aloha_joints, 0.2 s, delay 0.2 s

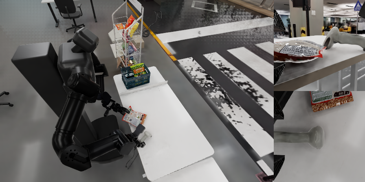R joints 50 -52 -17 -119 -34 37 16, 245 -398 122, 41 22 -88, 46 -89 0, 64. L joints -24 15 -115 -71 -27 44 46, 244 -109 58, 71 -68 -21, -15 15 -98, 56. Camera 103 -732 1139, 22 61 -76, 94 -34 0
[-0.424, 0.262, -2.000, -1.242, -0.468, 0.765, 0.804, 0.58, 0.870, -0.915, -0.305, -2.081, -0.591, 0.643, 0.273, 0.67]

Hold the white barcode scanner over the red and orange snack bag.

[-0.396, 0.423, -2.020, -1.437, -0.505, 0.825, 0.862, 0.58, 0.576, -0.891, -0.022, -1.906, -0.541, 0.638, 0.234, 0.67]
